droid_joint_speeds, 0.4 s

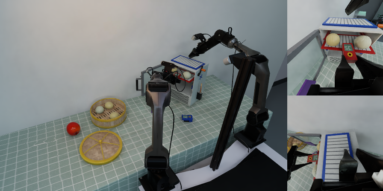R joints -3 107 -109 23 59 -24, 502 -242 304, 63 32 -71, 35 -93 -11, 31. L joints -30 111 -85 -77 31 91, 428 -62 218, 41 -80 -44, -89 -46 0, 34. Camera -441 580 841, 73 -37 -58, -45 -89 0

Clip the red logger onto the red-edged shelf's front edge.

[0.00, 0.00, 0.00, 0.00, 0.00, 0.00, 0.68, 0.03, 0.19, -0.40, 0.42, 0.23, -0.35, 1.00]
